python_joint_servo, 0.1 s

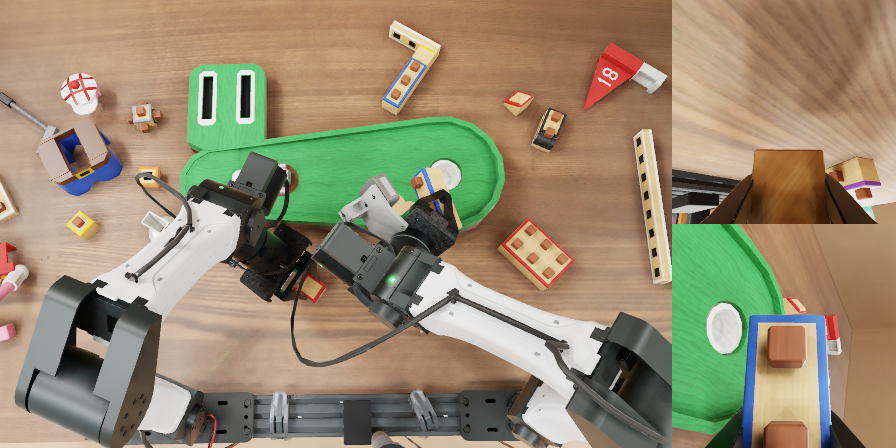R joints 54 89 51 -39 64 1, 286 -114 148, 78 -45 -43, 22 -44 87, 31. L joints -23 93 50 -51 33 -74, 189 71 58, -26 -49 -83, 81 -59 10, 31. Camera 32 22 907, 28 1 -96, -1 -100 -1
right.servo_j([0.942, 1.559, 0.889, -0.675, 1.121, 0.018])
right.gripper.move(0.031)
left.servo_j([-0.404, 1.628, 0.880, -0.884, 0.581, -1.285])
left.gripper.move(0.031)

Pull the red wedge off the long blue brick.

right.gripper.move(0.019)
left.servo_j([-0.406, 1.624, 0.826, -0.851, 0.559, -1.287])
left.gripper.move(0.019)
